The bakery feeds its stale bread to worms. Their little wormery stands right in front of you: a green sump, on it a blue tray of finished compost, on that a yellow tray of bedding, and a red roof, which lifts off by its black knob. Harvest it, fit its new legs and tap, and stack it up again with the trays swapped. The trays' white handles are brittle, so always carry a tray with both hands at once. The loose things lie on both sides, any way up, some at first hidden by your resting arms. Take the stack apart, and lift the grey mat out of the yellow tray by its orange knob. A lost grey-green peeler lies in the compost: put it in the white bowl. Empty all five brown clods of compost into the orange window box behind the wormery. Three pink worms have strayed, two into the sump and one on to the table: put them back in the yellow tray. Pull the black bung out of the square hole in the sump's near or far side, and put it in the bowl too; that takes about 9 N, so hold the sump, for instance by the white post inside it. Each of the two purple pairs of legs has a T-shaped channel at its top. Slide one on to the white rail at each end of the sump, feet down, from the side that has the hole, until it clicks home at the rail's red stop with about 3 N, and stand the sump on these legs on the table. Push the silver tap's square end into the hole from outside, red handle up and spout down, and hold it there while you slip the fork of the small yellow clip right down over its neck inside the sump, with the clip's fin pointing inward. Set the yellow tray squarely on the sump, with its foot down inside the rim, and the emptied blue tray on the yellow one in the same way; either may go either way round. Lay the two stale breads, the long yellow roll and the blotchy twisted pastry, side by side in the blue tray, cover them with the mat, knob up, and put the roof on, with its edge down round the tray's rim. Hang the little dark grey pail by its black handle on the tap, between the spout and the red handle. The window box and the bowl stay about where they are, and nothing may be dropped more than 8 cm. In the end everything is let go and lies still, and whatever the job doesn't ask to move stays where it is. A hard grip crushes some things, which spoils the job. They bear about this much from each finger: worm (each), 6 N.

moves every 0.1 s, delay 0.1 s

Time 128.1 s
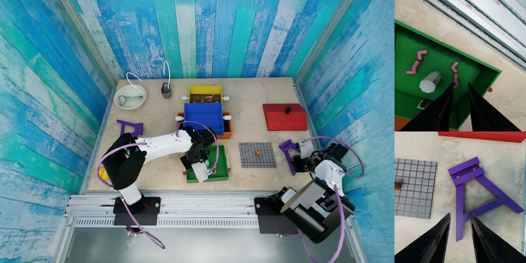C561 R615703325495587549600501509032 L501702315504599485414496450024

L508498510503498495500
L508498510503499495500
L507498509503499496500
L506498506502499497500
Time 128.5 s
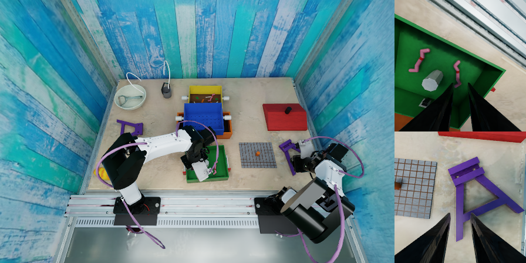C561 R615703325495587549600501509032 L502703316506599487414498449024

L504498504
L503498502
L502498501
L501498501
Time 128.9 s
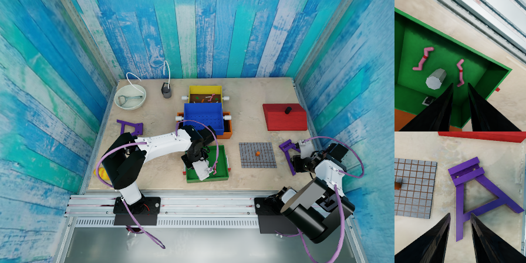C561 R615703325495587549600501509032 L502703317507599488414500449024

L501498501
L501498500
L501498500
L501498500
L501498500
L501498500
L501498500
L501498500
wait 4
L500507498
L500512498
L500517497500500499500
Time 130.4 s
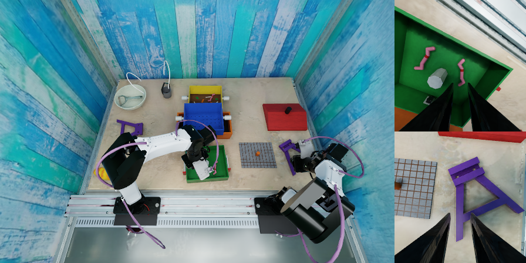C561 R615703325495587549600501509032 L503702318508599488414501449024

L499519496
L498521494
L499519495
L499520495
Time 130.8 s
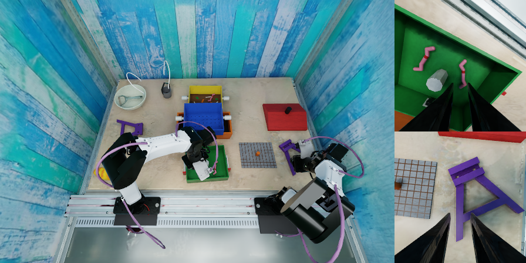C561 R615703325495587549600501509032 L503705318510599490414503449024

L498521494
L497520493
L497520493498500502500
L497520493497500502500
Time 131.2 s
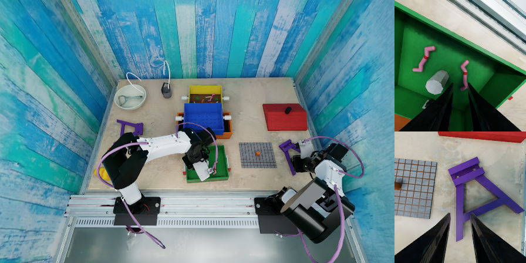C561 R615703325495587549600501509032 L504706318511599490414505449024

L496519493497500502500
L496517493497500503500
L495515492497500503500
L496515492497500503500
